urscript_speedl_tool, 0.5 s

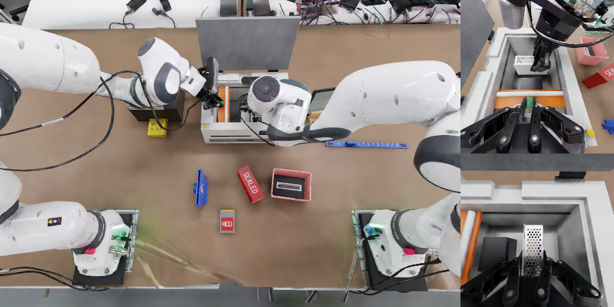R 87 853 475, 1 94 34, 100 -1 -1, 41. L -61 806 483, 53 85 0, -1 0 -100, 14. Camera 938, -2 95 32, 100 2 0

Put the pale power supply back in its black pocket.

speedl(in_tool([-0.002, 0.001, -0.001, 0.00, 0.00, 0.00]), a=5) # right
rq_move(69) # right
speedl(in_tool([0.000, 0.000, 0.000, 0.00, 0.00, 0.00]), a=5) # left
rq_move(255) # left
